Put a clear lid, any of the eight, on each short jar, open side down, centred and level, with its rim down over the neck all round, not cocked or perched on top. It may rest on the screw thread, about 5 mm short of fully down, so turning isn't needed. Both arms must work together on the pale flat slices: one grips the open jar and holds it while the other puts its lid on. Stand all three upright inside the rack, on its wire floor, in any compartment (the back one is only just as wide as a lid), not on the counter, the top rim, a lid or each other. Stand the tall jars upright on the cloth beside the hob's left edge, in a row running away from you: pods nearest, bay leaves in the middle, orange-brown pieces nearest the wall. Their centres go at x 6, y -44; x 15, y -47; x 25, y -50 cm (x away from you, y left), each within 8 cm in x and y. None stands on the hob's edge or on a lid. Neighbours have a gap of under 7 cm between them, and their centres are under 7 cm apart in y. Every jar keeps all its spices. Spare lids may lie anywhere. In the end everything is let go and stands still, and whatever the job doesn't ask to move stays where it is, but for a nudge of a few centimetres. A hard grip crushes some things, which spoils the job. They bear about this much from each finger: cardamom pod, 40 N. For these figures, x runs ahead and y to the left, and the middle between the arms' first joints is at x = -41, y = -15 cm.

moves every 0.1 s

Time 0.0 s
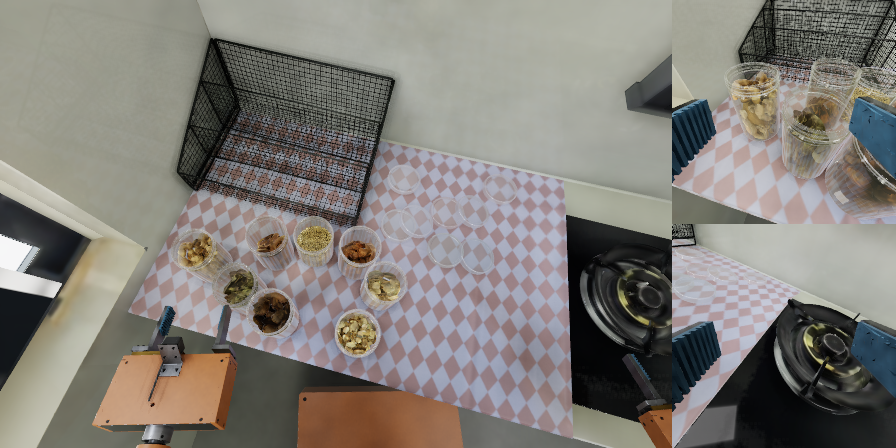C568 R640638250498537593596473512088e662619106 L444634268499536593600497503088e446630123

R496502504499499501500
R493502509499498501500 L500497502
R483506519497497503500 L500497502
R475510526495495505500 L500498501
R467511535495493506500 L499498501
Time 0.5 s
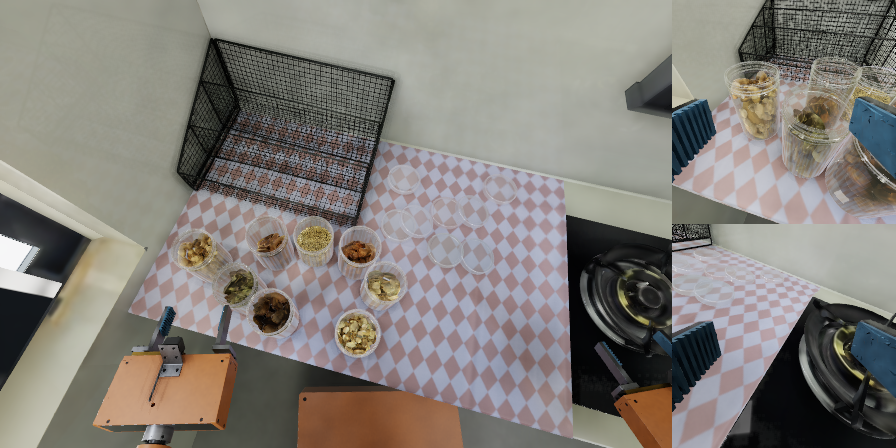C568 R630642257489543590596482520088e662623117 L444635267499536593600497503088e446630122

R462514539494492507500
R460514541494492508500
R461514541494492508500
R460515541493492507500
R461515541493492507500
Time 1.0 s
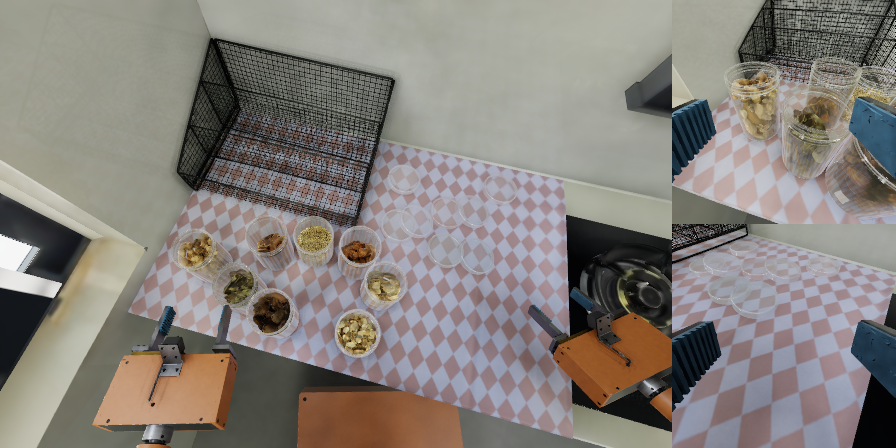C568 R608653276469552579593500536088e661630146 L444634268499536593600497502088e446630123

R463513540494492508500
R466514538494492508500
R474514535497496504500
R480515533
R486511523
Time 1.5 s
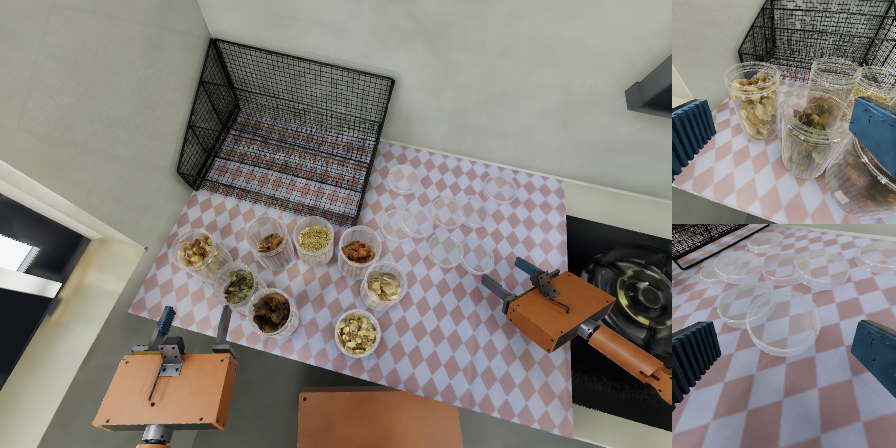C568 R592662292458555572589512544088e655630167 L444634268499536593600497502088e446630123

R493507515
R499502509
R501499504
R502498502
R503498503
R503498503
R503498502
R501499502
R501499501
hold
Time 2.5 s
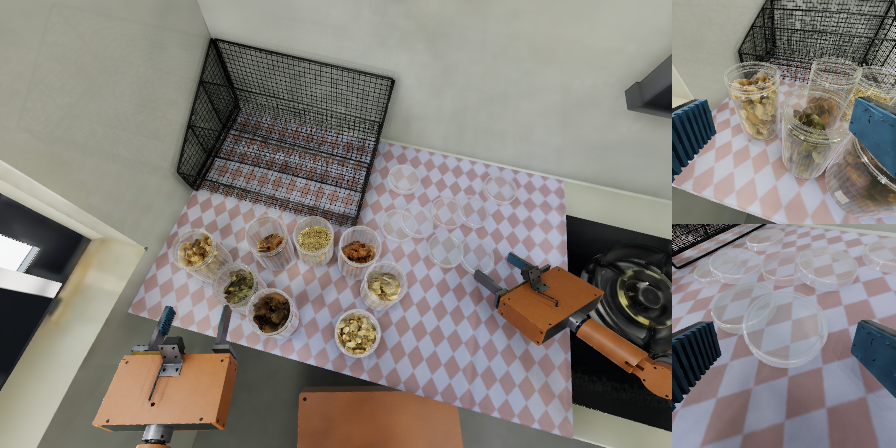C568 R590663295458555572589512544088e653630170 L444634268499536593600497502088e446630123

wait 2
R498503504
R496505507
R494507511
R492510513501500501500
R492510514
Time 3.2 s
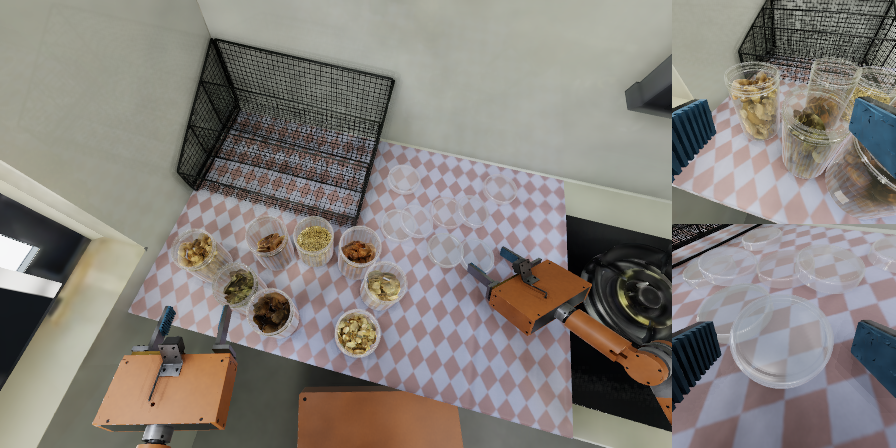C568 R589666299458554573589511543088e651630173 L444634268499536593600497502088e446630123

R492511513
R493508512
R494506509501500501500
R497503505501500501495
R499501501500500500495
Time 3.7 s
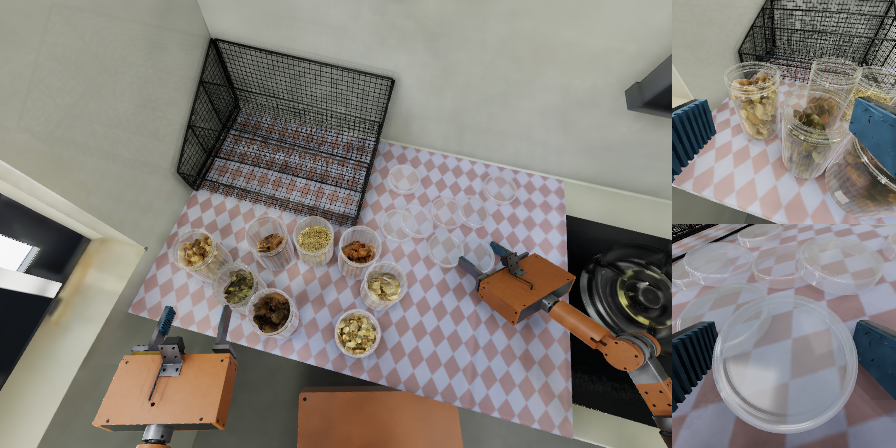C568 R586670304457553573589512543086e648629177 L444634268499536593600497502088e446630123

R499500500500500500491
R500500500500500500491
R500500500500500500491
R500500500500500500495
R500493500500500500495
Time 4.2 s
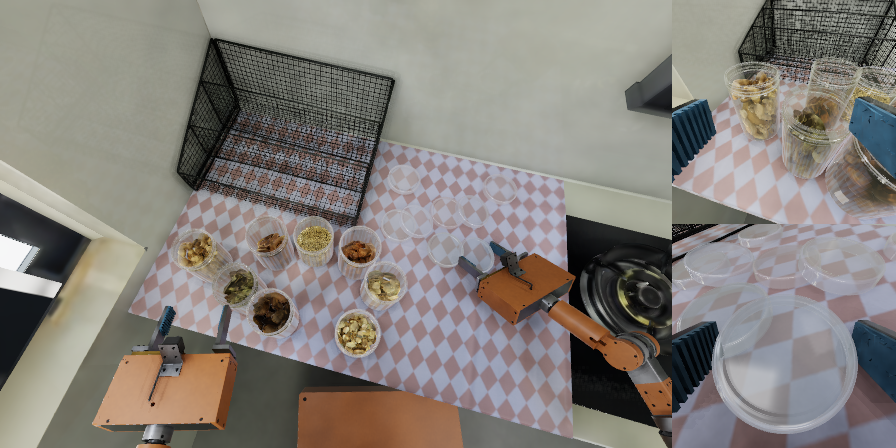C568 R585670304457553573589512543084e648629178 L444634268499536593600497502088e446630123

R500487500500500500495
R495479497500499499505
R489472494500497499500
R475469487500494499500
R465470480500491497500
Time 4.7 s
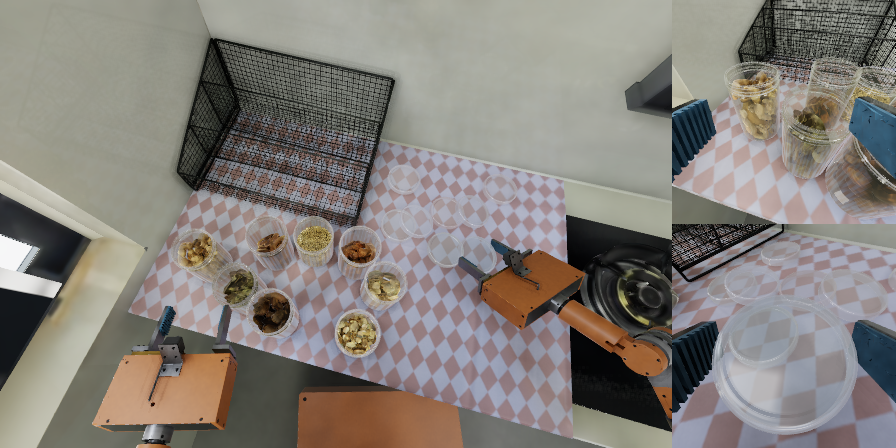C568 R581660301455554571587511547085e647629178 L444634268499536593600497502088e446630123

R458468476501489497500
R456466475501489497500
R455466474500489497500
R454466474500489497500
R452471473500489497500
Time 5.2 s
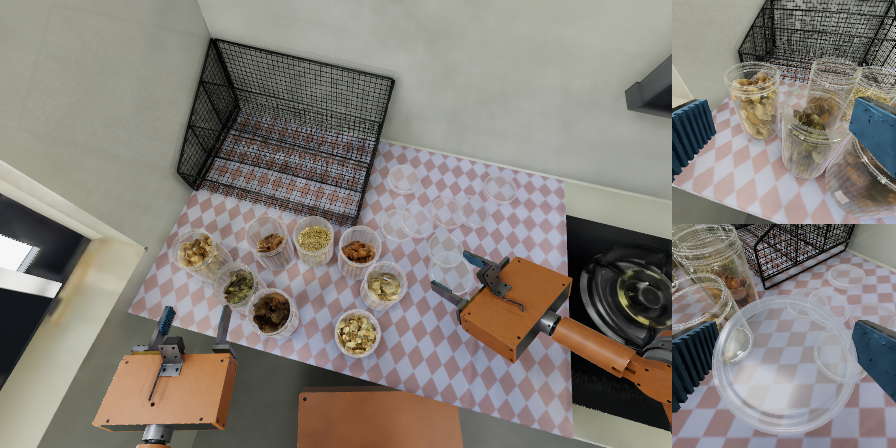C568 R555642285444558559575505566085e639628182 L444634268499536593600497502088e446630123

R450475472501488497500
R448481471501488497500
R447485471500489496500
R447489469500489496500
R446491469500488497500
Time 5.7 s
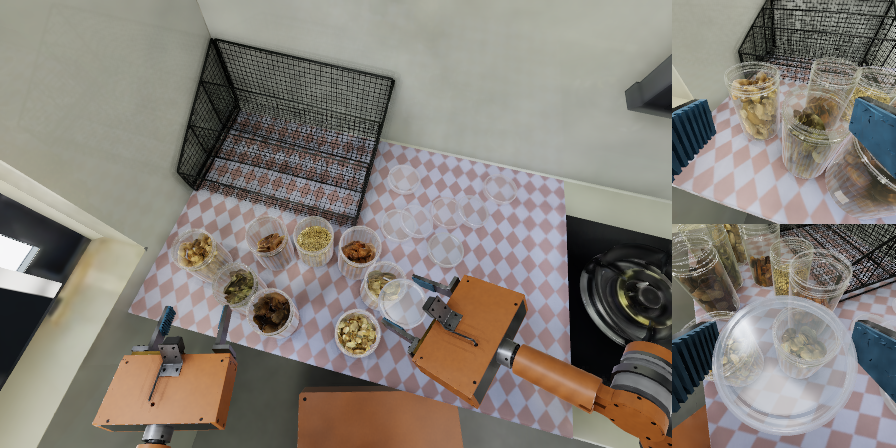C568 R528634269437562546559501580085e625626188 L444634268499536593600497502088e446630123

R451495472500489497500
R457495476500490498500
R471506483500494499500
R483516490
R493518495
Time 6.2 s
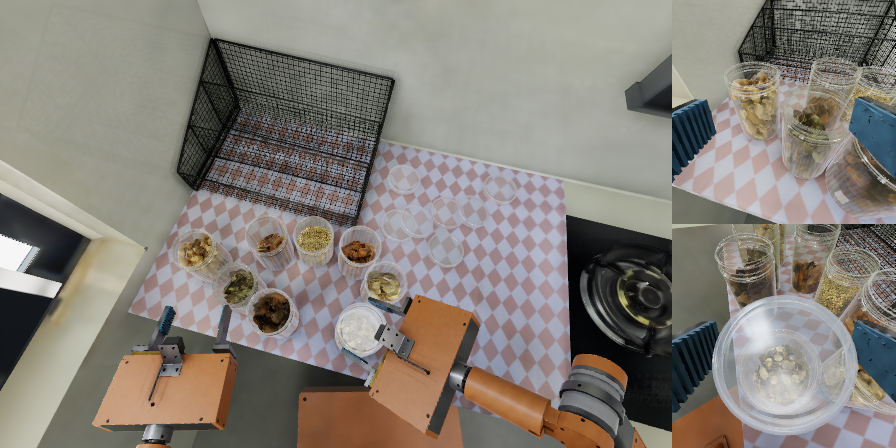C568 R513635260434563539550498587085e617625188 L444634268499536593600497502088e446630123

R498516498
R500509500
R500503500
hold
hold
R501506499
